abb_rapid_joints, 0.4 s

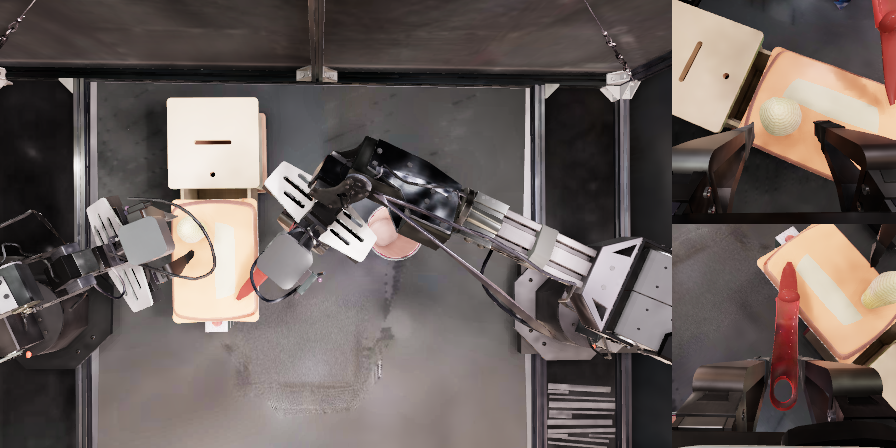R joints -25 22 -21 27 78 -80, 135 26 210, -34 35 -87, 62 78 8, 20. L joints 25 -33 50 1 40 0, 133 209 165, 21 -47 -86, -92 -39 -1, 52. Camera 148 0 826, 0 -4 -100, 0 -100 4
T_ROB_R: MoveAbsJ [-25.2,22.3,-20.5,26.6,78.3,-80.5], vmax, fine, tool0;
T_ROB_R: g_MoveTo 20.0;
T_ROB_L: MoveAbsJ [25.3,-32.7,50.2,0.8,39.6,0.3], vmax, fine, tool0;
T_ROB_L: g_MoveTo 52.1;

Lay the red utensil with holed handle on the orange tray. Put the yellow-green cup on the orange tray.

T_ROB_R: MoveAbsJ [-30.6,45.2,-37.6,56.6,78.4,-90.7], vmax, fine, tool0;
T_ROB_R: g_MoveTo 0.0;
T_ROB_L: MoveAbsJ [24.5,-46.6,45.3,1.7,57.8,-0.9], vmax, fine, tool0;
T_ROB_L: g_MoveTo 52.8;
